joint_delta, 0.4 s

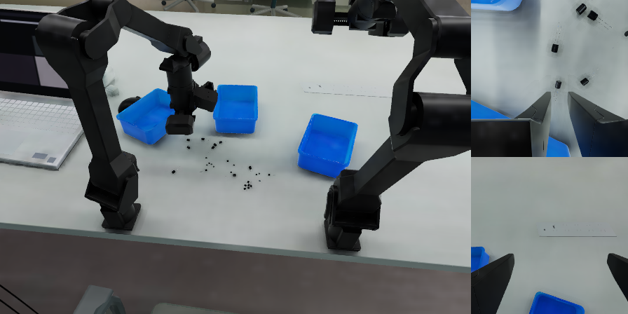R joints 0 70 74 -45 1 0, 351 -232 281, 76 -2 -65, -1 -100 1, 86. L joints -19 95 59 -54 0 65, 260 143 41, 0 0 -100, -100 -10 0, 15. Camera -341 -42 557, 70 6 -71, 10 -100 1

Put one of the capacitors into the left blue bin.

L499503489514502499501
